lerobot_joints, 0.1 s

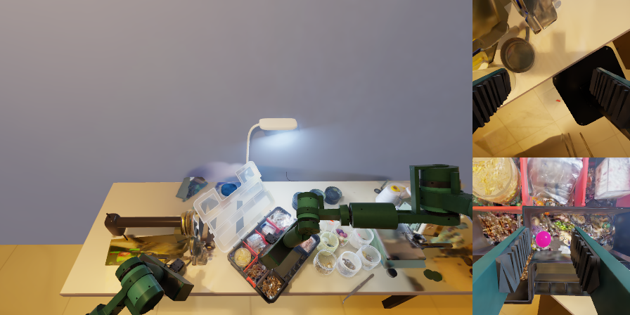R joints -44 76 6 -76 40 63 38, 384 -118 98, 18 19 -97, 71 -70 0, 38. L joints 87 106 -60 -95 15 91 -13, 287 189 117, 22 -13 -97, -50 -86 0, 80. Torso joints 91. Base. Camera 58 -1 899, 71 1 -71, 1 -100 -1
{"right_j1.pos": -43.5, "right_j2.pos": 76.2, "right_j3.pos": 6.5, "right_j4.pos": -75.7, "right_j5.pos": 40.3, "right_j6.pos": 62.5, "right_j7.pos": 37.8, "right_grip.pos": 48, "left_j1.pos": 87.0, "left_j2.pos": 106.1, "left_j3.pos": -60.0, "left_j4.pos": -95.0, "left_j5.pos": 15.3, "left_j6.pos": 90.6, "left_j7.pos": -12.9, "left_grip.pos": 100, "t1.pos": 91.0, "forward.pos": 0.0, "left.pos": 0.0, "turn_left.pos": 0.0}

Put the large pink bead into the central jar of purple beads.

{"right_j1.pos": -43.8, "right_j2.pos": 76.3, "right_j3.pos": 6.5, "right_j4.pos": -75.1, "right_j5.pos": 40.2, "right_j6.pos": 62.1, "right_j7.pos": 37.6, "right_grip.pos": 47, "left_j1.pos": 87.0, "left_j2.pos": 106.1, "left_j3.pos": -60.0, "left_j4.pos": -95.0, "left_j5.pos": 15.3, "left_j6.pos": 90.6, "left_j7.pos": -12.9, "left_grip.pos": 100, "t1.pos": 91.0, "forward.pos": 0.0, "left.pos": 0.0, "turn_left.pos": 0.0}
